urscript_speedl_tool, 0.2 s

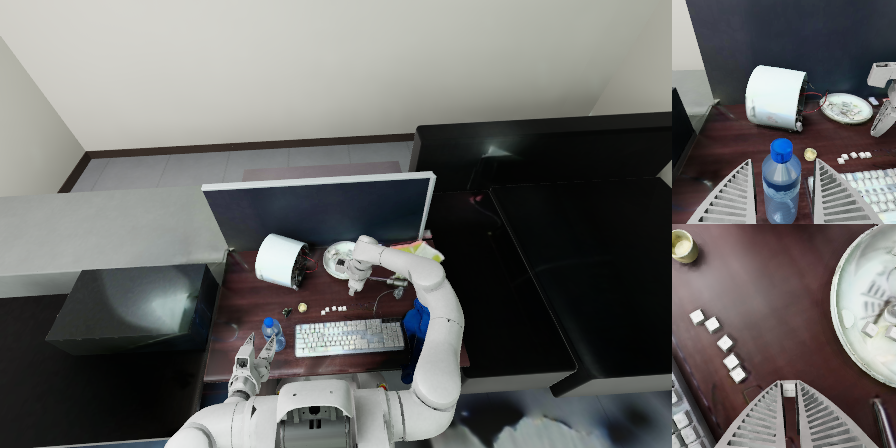R 38 1284 703, -12 99 7, 38 -2 92, 13. L -270 1083 424, 3 50 86, 100 0 -3, 61. Camera 1339, -2 76 65, 100 3 0

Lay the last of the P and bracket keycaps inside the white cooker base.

speedl(in_tool([0.074, 0.202, -0.063, -0.21, 0.66, 0.80]), a=5) # right
rq_move(238) # right
speedl(in_tool([0.000, 0.000, 0.000, 0.00, 0.00, 0.00]), a=5) # left
rq_move(124) # left
